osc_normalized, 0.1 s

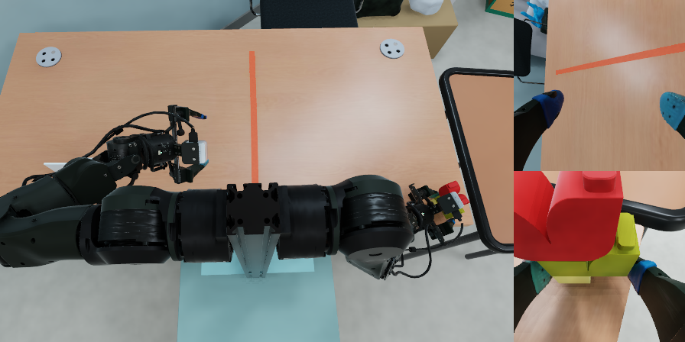R 122 -515 33, 29 -85 -44, -95 -32 -2, 64. L 248 110 232, 46 -64 -61, -78 3 -62, 91. Camera -99 -1 912, 37 -1 -93, -3 -100 0

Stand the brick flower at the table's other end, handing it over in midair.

[-0.002, -0.001, -0.009, 0.000, 0.000, 0.000, 0.49, 0.000, 0.000, 0.000, 0.000, 0.000, 0.000, -0.97]
